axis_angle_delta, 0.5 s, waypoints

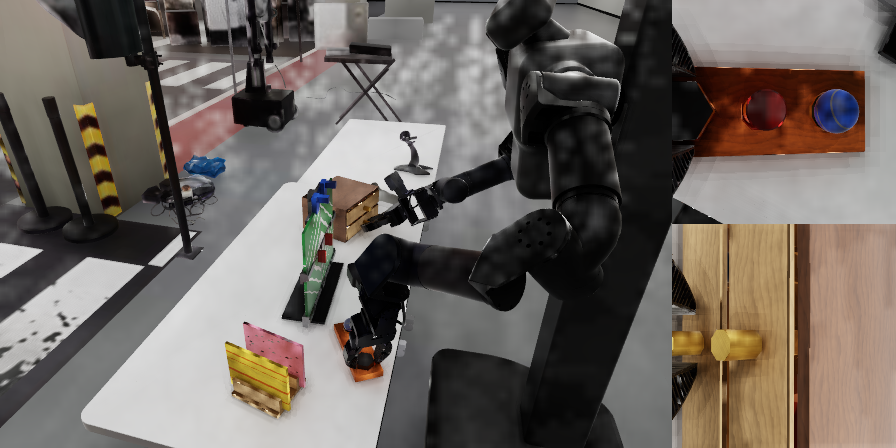R 405 -294 26, 76 -29 -57, -36 -93 0, 33. L 316 315 32, 12 -23 -97, -88 -47 0, 47. Camera 221 1039 797, 19 -85 -50, -98 -21 0

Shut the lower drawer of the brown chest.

right position: -5.0 1.9 3.9; rotation: -0.26 -0.90 -0.35 0.3; gripper: 3.2
left position: -0.5 0.7 5.5; rotation: -0.72 -0.50 0.48 1.6; gripper: 5.2
